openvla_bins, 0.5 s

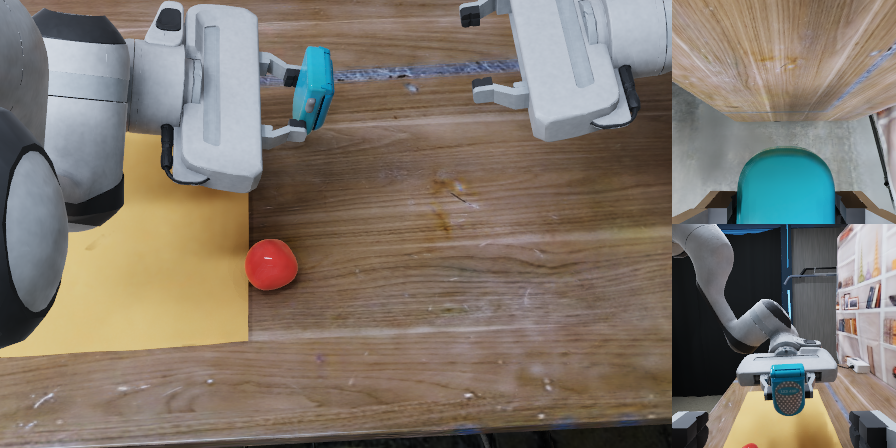R 131 -159 816, -99 12 11, -5 -86 51, 77. L -42 -120 881, 97 7 25, -7 -87 48, 52. Camera 906, 0 -50 -87

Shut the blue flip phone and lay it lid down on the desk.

141 125 126 128 128 128 255 140 150 141 122 67 164 148
